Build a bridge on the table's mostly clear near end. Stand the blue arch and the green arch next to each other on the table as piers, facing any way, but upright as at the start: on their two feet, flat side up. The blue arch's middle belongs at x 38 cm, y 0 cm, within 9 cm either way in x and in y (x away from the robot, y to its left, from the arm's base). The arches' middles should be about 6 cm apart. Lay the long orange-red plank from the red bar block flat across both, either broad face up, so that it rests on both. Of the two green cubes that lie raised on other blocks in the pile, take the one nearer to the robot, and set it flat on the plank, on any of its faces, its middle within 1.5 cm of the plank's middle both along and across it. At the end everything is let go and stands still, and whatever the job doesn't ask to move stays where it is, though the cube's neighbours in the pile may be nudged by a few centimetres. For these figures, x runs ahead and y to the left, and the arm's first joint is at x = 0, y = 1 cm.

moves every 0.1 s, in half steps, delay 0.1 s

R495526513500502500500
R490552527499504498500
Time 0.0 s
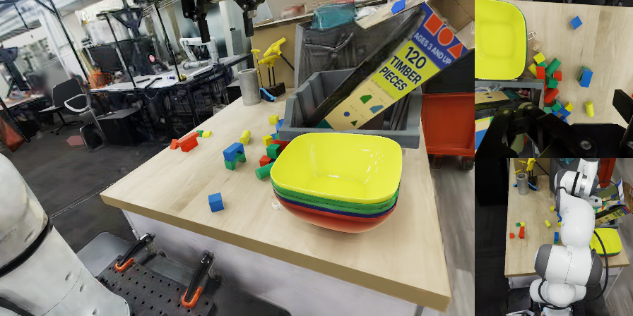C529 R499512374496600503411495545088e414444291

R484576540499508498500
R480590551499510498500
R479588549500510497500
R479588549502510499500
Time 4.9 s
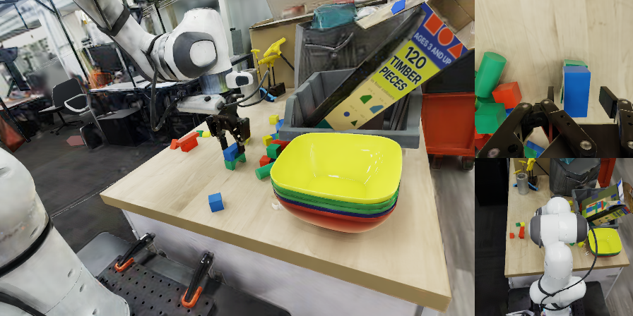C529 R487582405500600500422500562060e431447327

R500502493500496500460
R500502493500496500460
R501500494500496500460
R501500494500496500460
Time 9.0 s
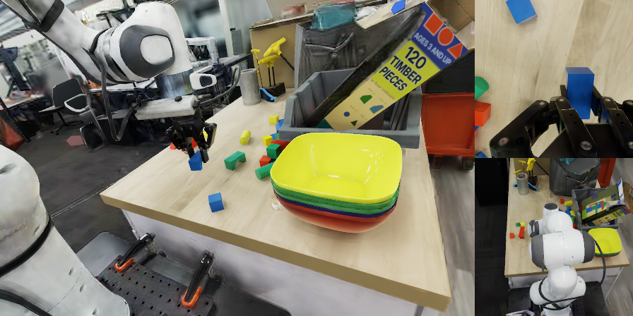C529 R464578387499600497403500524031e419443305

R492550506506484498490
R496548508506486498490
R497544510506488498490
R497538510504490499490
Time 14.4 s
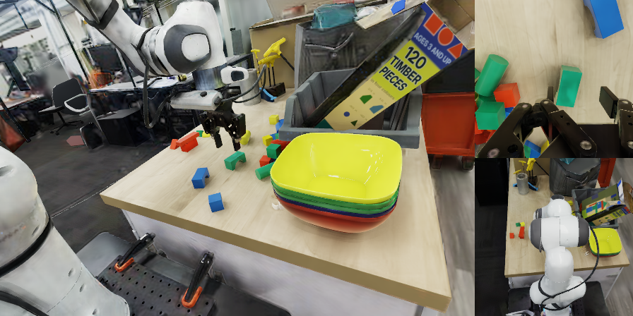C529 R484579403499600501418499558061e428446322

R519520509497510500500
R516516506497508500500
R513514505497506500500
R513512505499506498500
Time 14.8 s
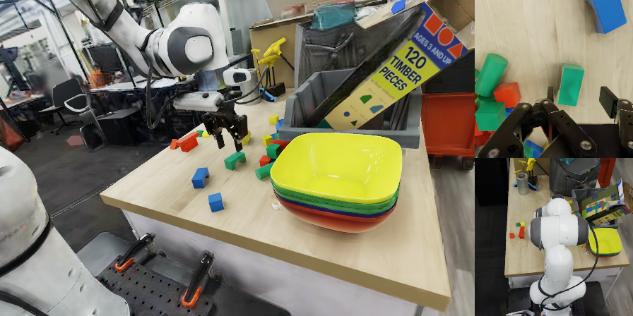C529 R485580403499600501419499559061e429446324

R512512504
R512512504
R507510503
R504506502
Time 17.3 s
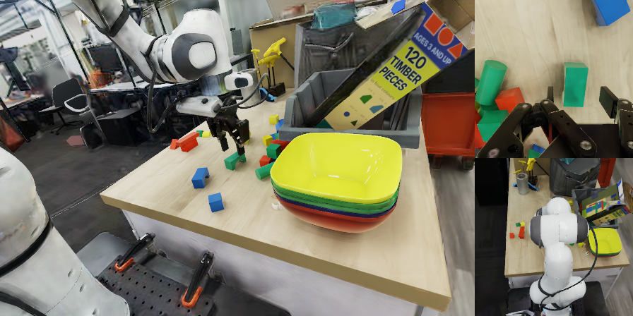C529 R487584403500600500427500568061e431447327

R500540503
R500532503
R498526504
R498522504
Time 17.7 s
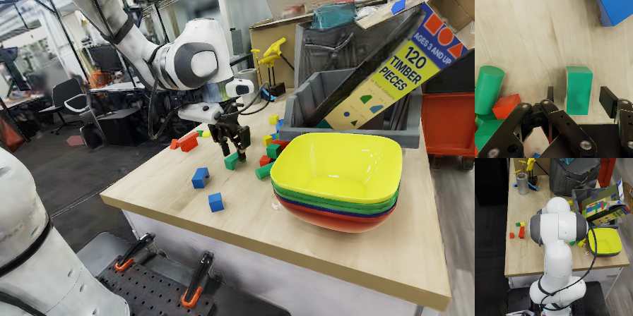C529 R487587403501600500428501569061e432448329

R498520504
R498518504
R498518504
R498516504501502502460
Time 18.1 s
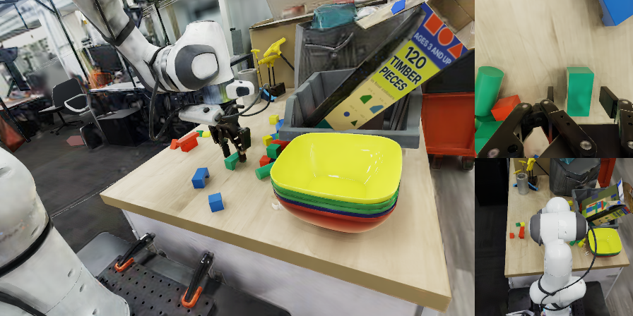C529 R487588403501600500428501569061e432448329

R498516504501502502460
R496514505500502503460
R495514503500502503460
R496512505500502503462
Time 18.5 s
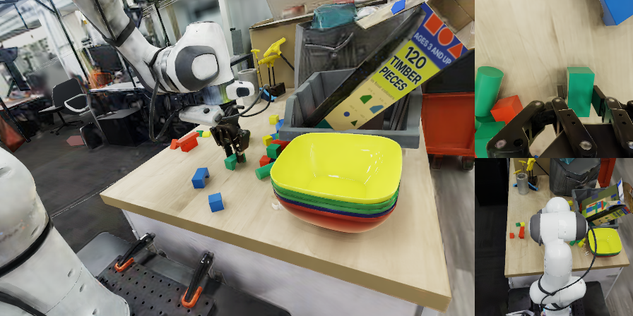C529 R487589403501600500428501569030e432448330

R496510505501502502471
R498510504501500502471
R498510504501500502471
R498510504
R498510504
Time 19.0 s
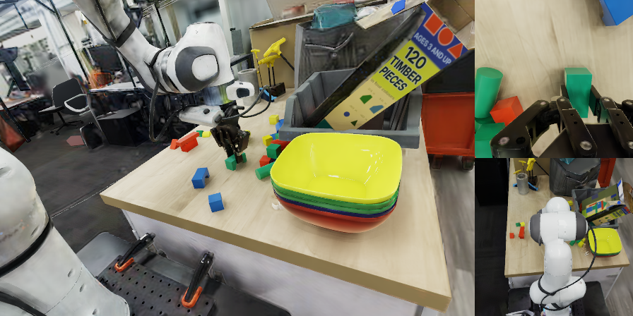C529 R487589403501600500428500570029e432449330

R497510502
R497510502
R497486502
R497462502
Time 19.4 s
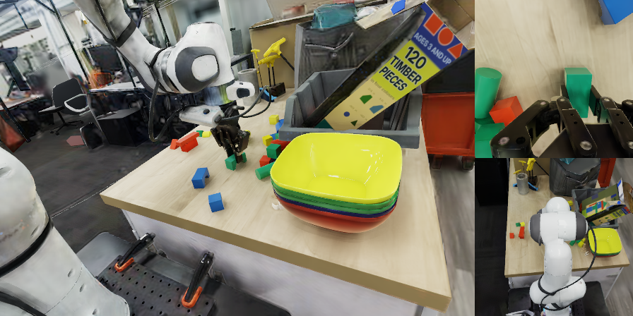C529 R487589403500600501429500570029e432448329

R497426502
R498390501
R496396498
R494416492
R495446486
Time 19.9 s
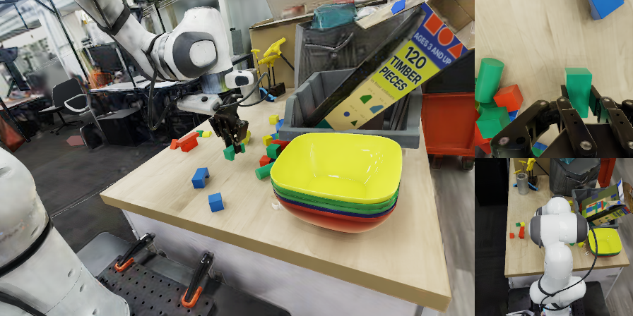C529 R487579406500600502428498570029e430447326

R496468483
R497476482493500500490
R497478482493500500490
R500478486
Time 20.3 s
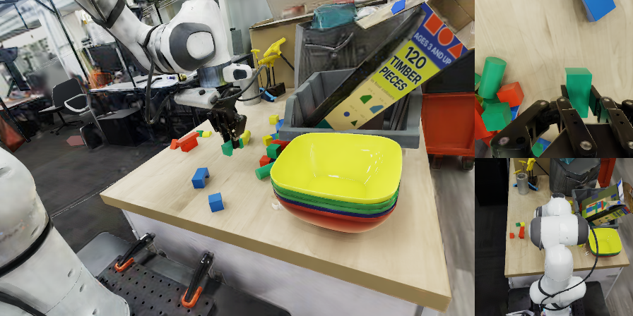C529 R486578405499600501428499570029e429446323

R501480492
R502486496
R502492499
hold
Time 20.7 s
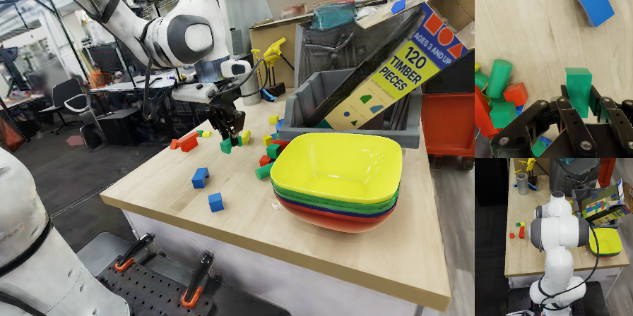C529 R487574403500600500428500570029e428446322

R501504502
R500506503
R500506503
R500506503
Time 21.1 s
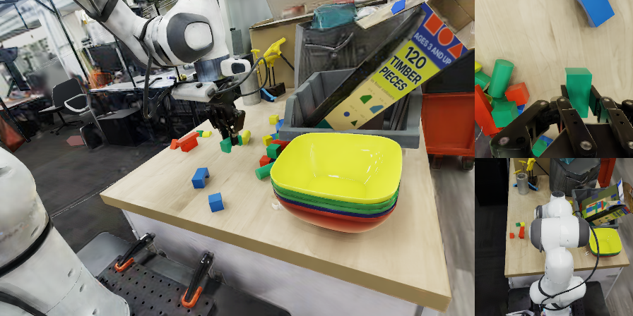C529 R487574403500600500428500570029e428445321

R501506502
R501504502
R501504502
R501504502
R502502503
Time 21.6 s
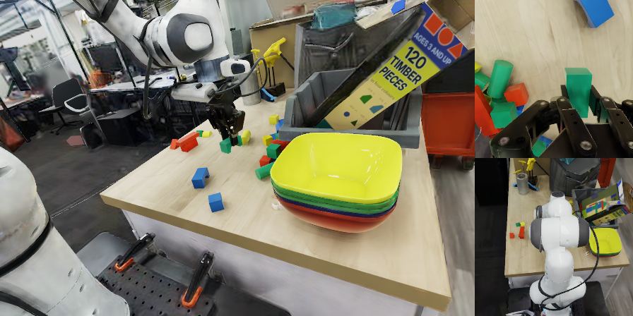C529 R486575403500600499428500570029e428446322

R502502503
R502500503
R502500503
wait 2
R492500481502484499490
R484500463502468499490
R472502444503454500490
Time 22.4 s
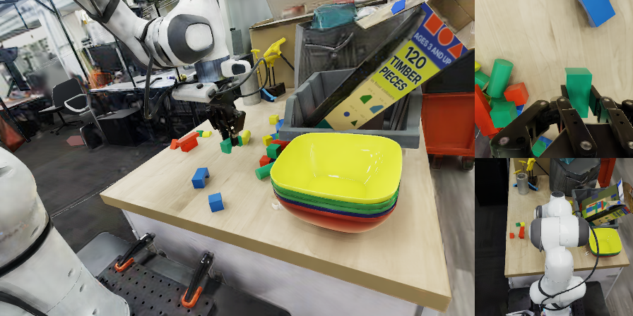C529 R486575403500600499425501566029e428445321

R465500429503446500490
R461498424504444499490
R460498423506442498490
R461510427506442498490
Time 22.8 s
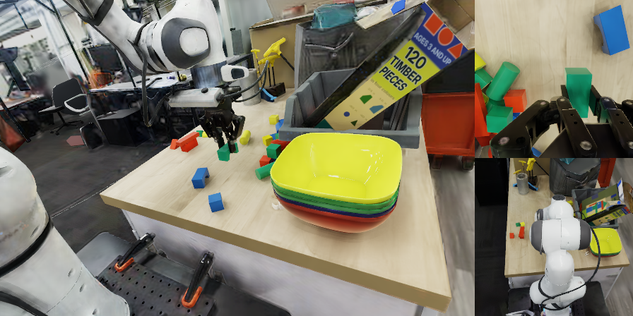C529 R483577394499600497411500546029e426444317

R463518433506444498490
R469518449506458498490
R476524466506468498490
R485524479506476498490
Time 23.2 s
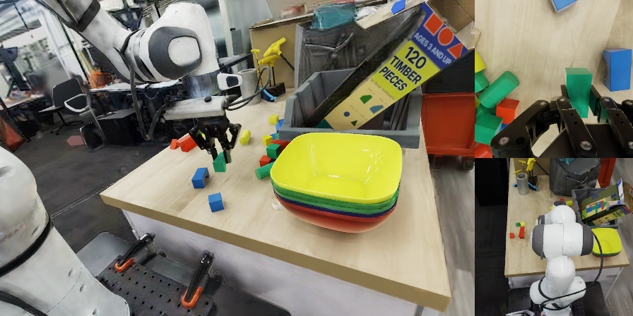C529 R479580387499600497403500526029e424444312

R490526485506480498490
R492526489506484498490
R494526492504486499490
R495526493504488499490
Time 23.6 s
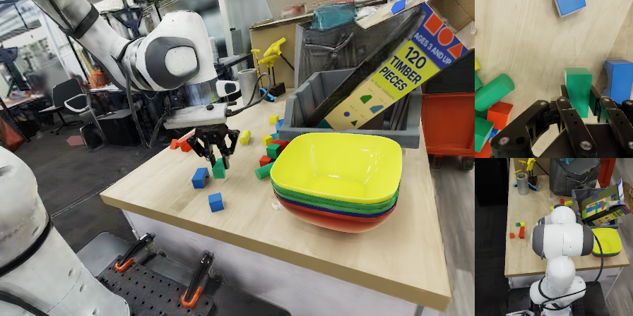C529 R478583386500600498402500519029e425444313

R497526495504490499490
R495526496504492499490
R495524496504494499490
R495516496504496499490
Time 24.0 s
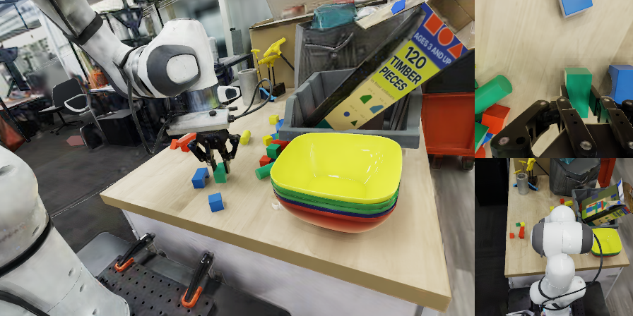C529 R478587385500600498401500516030e426444315

R496510498
R496506498506496501490
R496504498506496501490
R496504498
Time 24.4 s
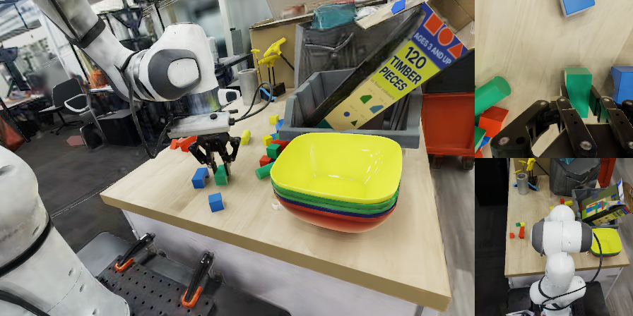C529 R478588385500600498401501516030e426444316

R494504499
R493502497
R493502497
R494498499
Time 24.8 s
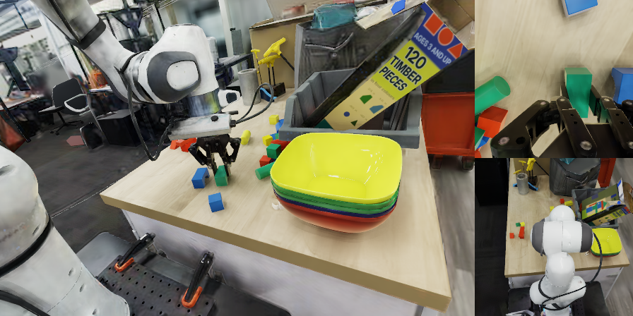C529 R478588385500600499401500514030e426444316

R497496500
R497496500
R497496500
R497496500
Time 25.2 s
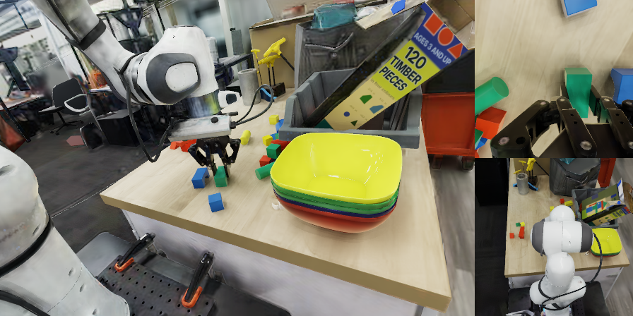C529 R478588385500600500401500514030e426444316

R497496500
R500496500
hold
hold
hold
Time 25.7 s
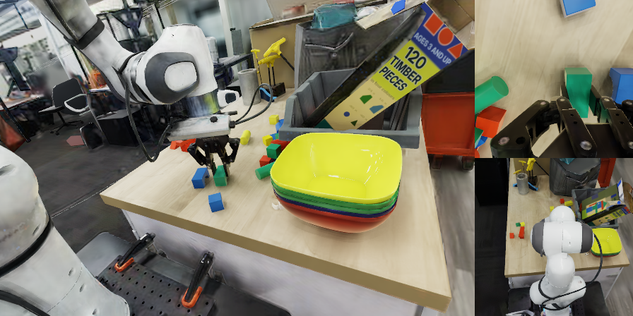C529 R478588385500600501401500514030e426444315

hold
R499500498498502501522
R500500500498502501522
R500500500498502501522
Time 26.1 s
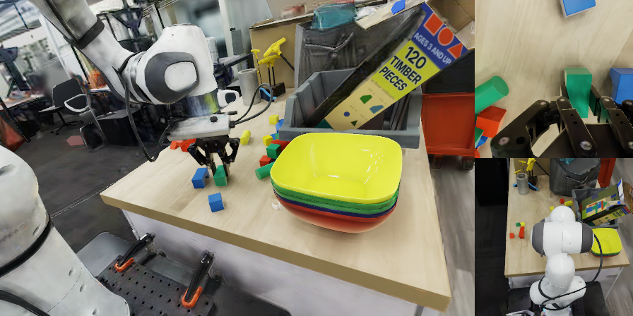C529 R478588385500600501401500514037e426444315

R500500500498500501515
R500500500498500501506
hold
hold
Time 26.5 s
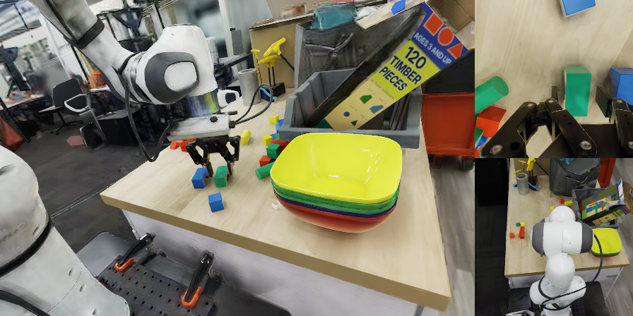C529 R478588385500600500401500514052e426444315

hold
hold
hold
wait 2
R501470502
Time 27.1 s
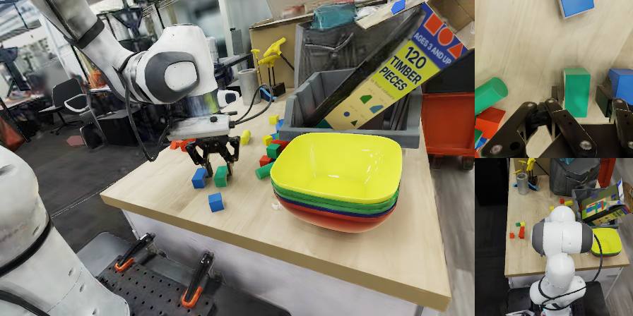C529 R478588385499600500401499514052e425444314

R501440502
R489408522500508497509
R477386543502518496509
R463404563501520494507
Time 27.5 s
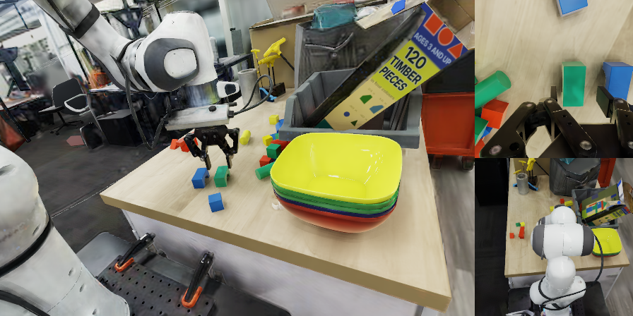C529 R477579388498600500402498518061e423444311

R456434573499520496500
R455466578498520497500
R468490559498516497500
R469502564496516498500
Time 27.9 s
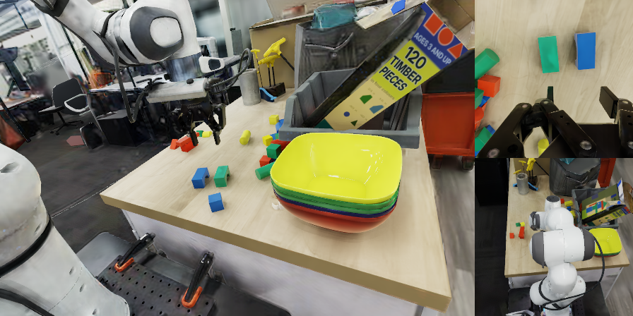C529 R470569399499600502403499526061e420443308

R467510572497518500500
R461512584497520500500
R469514571497516500500
R469516573496518501500
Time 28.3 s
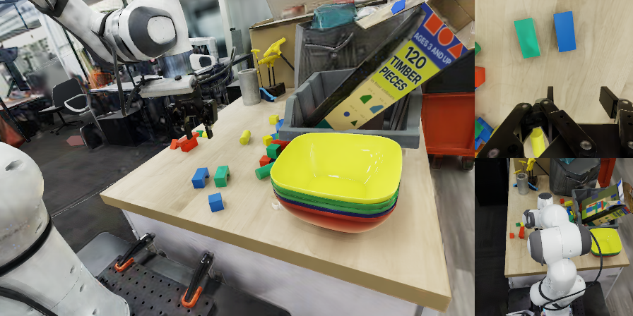C529 R464568408500600502406499533061e421444313

R466514577496518501500
R463512587497520500500
R470514572497516500500
R467514575497518500500
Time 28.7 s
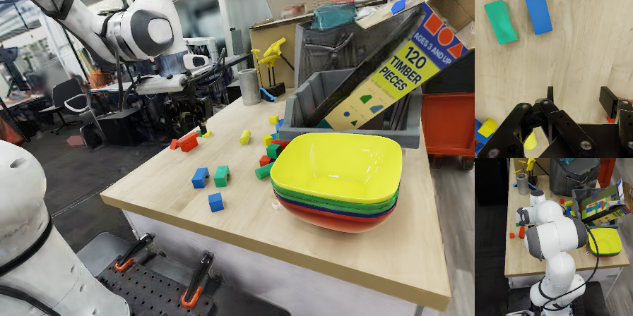C529 R459568418500600501409499540061e422445320

R465516579497518500500
R462514588497520500500
R467514572497516500500
R467518575496516501500
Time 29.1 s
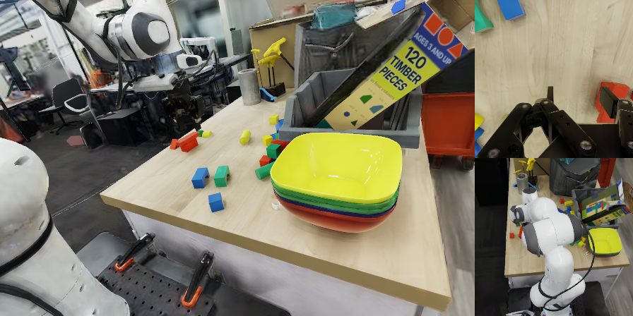C529 R453568429500600502412499548061e423446326

R468520576497518500500
R466520580497518500500
R470520572497516500500
R476524563497514500500
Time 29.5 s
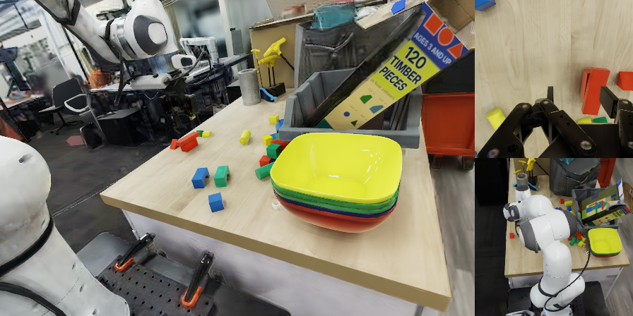C529 R448568439499600502416499554061e423448333

R482526554496512498500
R488528545496512498500
R489528537496510498500
R493526532496508498500
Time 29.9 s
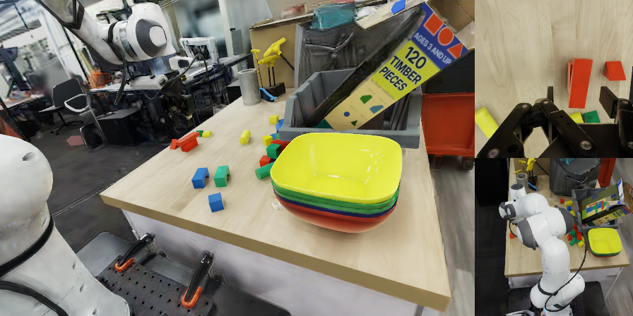C529 R444570445499600501419498558061e424451339

R494524526498506497500
R494522523498506497500
R494522523498506497500
R494522523498506497500
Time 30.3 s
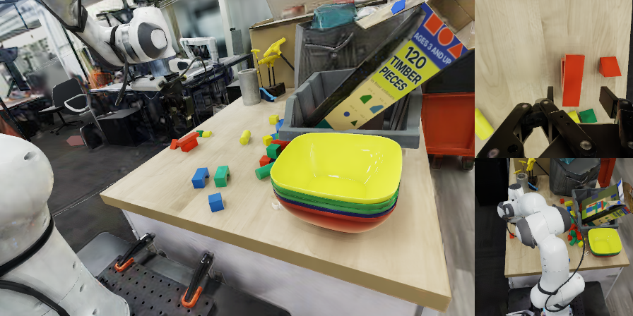C529 R443571448498600501420498560061e424452342

R497520520498506497500
R499518513
R501518509
R503516505
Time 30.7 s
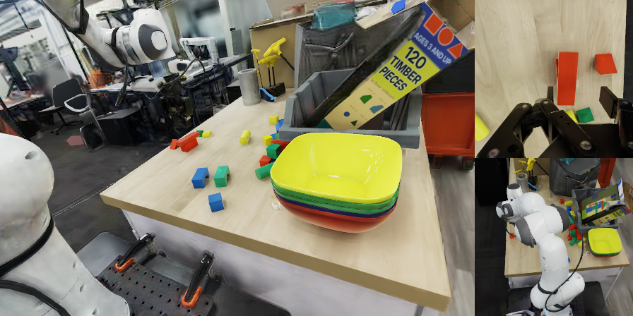C529 R442572450498600501421498562061e424453343

R503514505
R504514502
R504514502
R504510502
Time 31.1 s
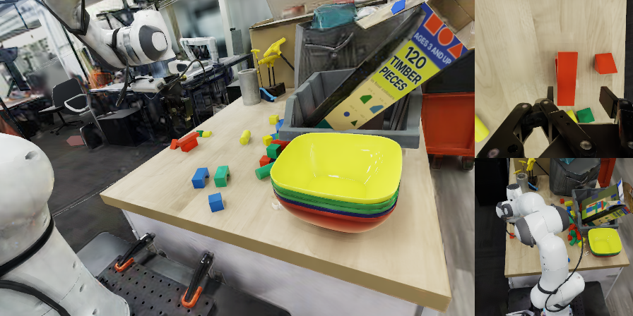C529 R442573450499600500422499562061e424454344

R504506502
R504500502
R503498500
hold
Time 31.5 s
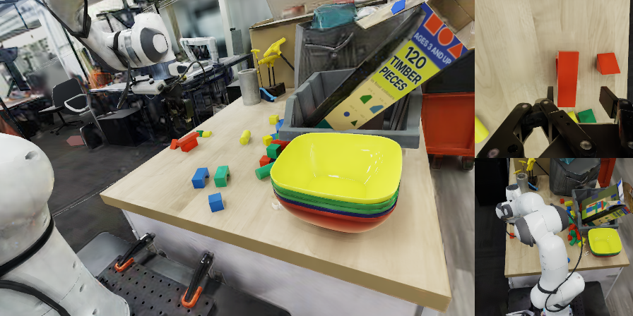C529 R442574451500600500422500562061e424454345

hold
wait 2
R504512492
R506526488
R506526488
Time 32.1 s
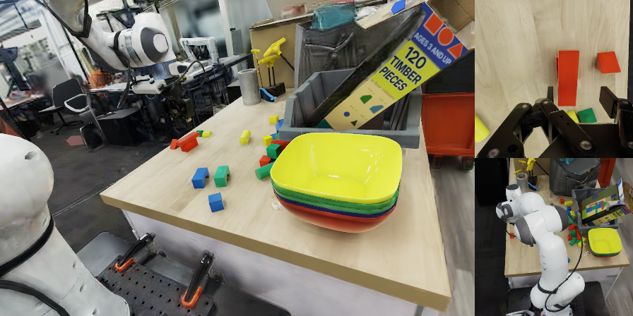C529 R443574450500600500422500563061e425454346

R503534490
R502534496503496500500
R502534499
R502534499
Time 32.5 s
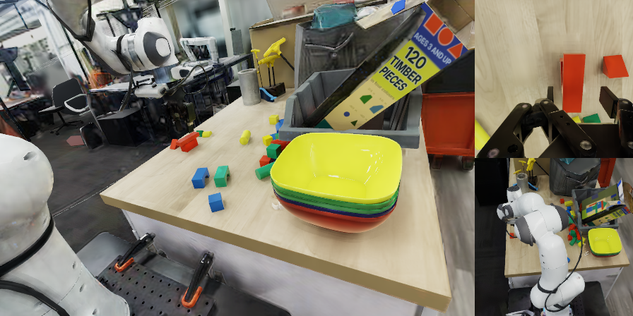C529 R443578449500600498422501563061e425455347

R502530499
R502528499504496499500
R502526499504496499500
R502524499504496499500
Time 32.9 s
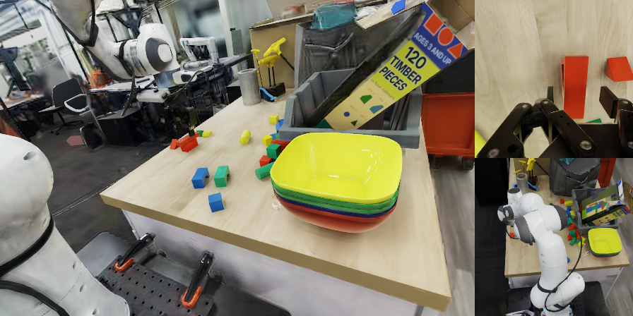C529 R443581449500600498422501563061e426456348

R500520500504496499500
R500514500504496499500
R500510500504496499500
R501508502504496499500
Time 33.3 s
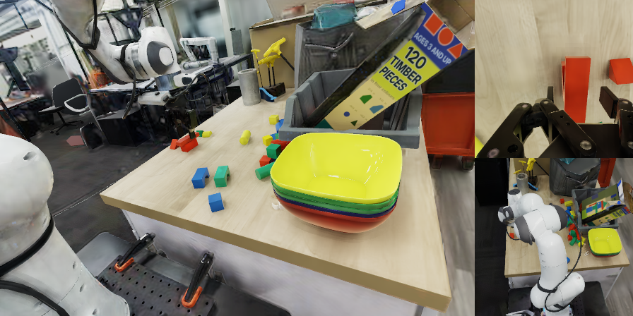C529 R443583449500600498422501563061e426456349

R501506502504496499500
R501506502504496499500
R502506499
R500506497
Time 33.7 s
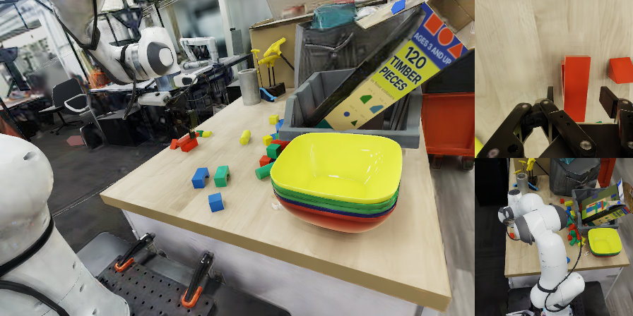C529 R444583449500600499422500562061e426457349

R500502497
hold
hold
hold
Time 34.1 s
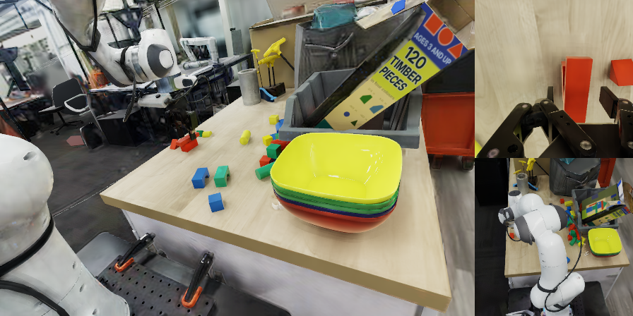C529 R444584449500600500421500561061e426456349

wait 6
R499498498500502500460
R499498498500500500460
R499500498500500500460
R499500498500500500460
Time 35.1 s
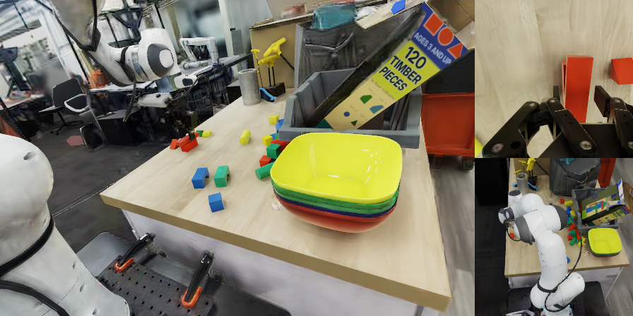C529 R444584449500600500421500561039e426456349

R499500498500500500461
R499500498500500500471
R498500497500500500472
R497500500500500500472
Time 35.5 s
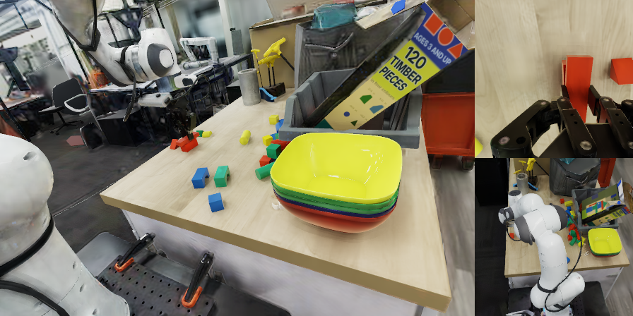C529 R444584449500600500421500561029e426456348

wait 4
R497482500
R497464500
R499438498
R499420496
R498434494
R498456494
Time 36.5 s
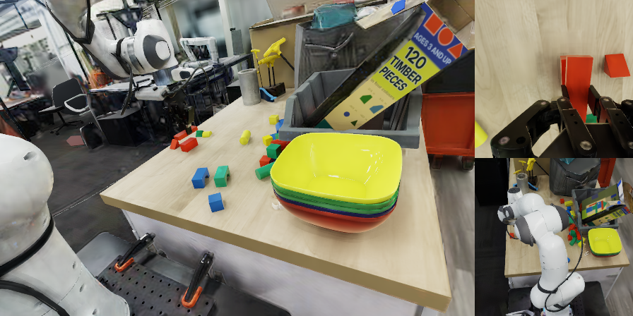C529 R444575449501600502421500561029e425454345

R498480497
R498496497
R498502497
R499502498
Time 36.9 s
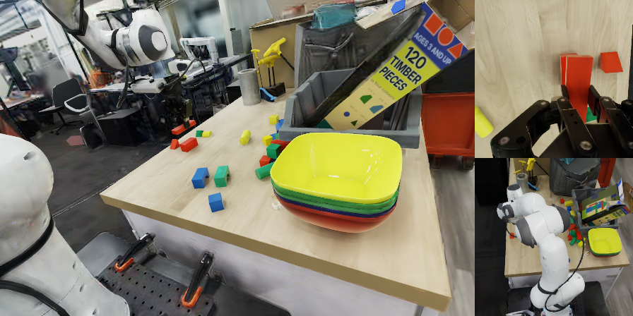C529 R444572449501600502421500561029e424453343

R498502501
R499500506
R499500508
R499500508
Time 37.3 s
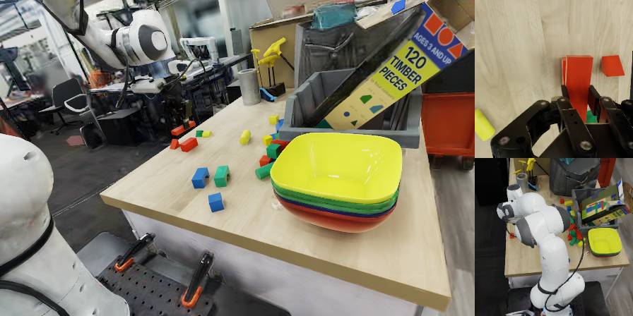C529 R444572448501600500421500561029e424453343

R500502507
R502504506
R501504504
hold
